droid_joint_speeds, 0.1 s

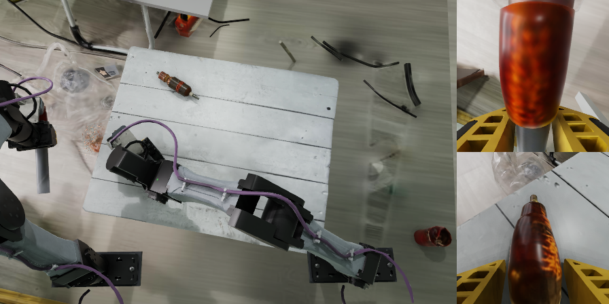R joints 67 143 106 -9 19 19, 294 241 13, 55 47 -69, 65 -76 0, 52. L joints 25 107 66 -38 -5 17, 325 479 26, 13 16 -98, 17 -98 -13, 30. Camera 49 -2 883, 27 -1 -96, -1 -100 1

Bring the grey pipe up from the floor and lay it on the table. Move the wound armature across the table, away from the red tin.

[0.00, 0.03, 0.03, -0.03, 0.00, 0.00, 0.19, -0.20, -0.56, -0.15, -0.24, 0.07, -0.45, 0.84]
